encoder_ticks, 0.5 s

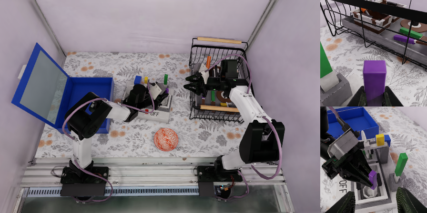R joints 3 84 65 -29 -57 -43, 349 -151 248, 33 85 -42, 93 -37 -1, 37. L joints -39 113 52 45 17 6, 373 -57 126, 53 -80 -26, -84 -55 -1, 15. Camera -165 8 937, 50 -4 -87, -2 -100 4
2082,3007,2791,1714,1403,1559,37,1610,3335,2640,2562,2246,2113,15

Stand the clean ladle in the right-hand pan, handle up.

2082,3007,2791,1714,1403,1559,38,1611,3362,2639,2579,2244,2106,0
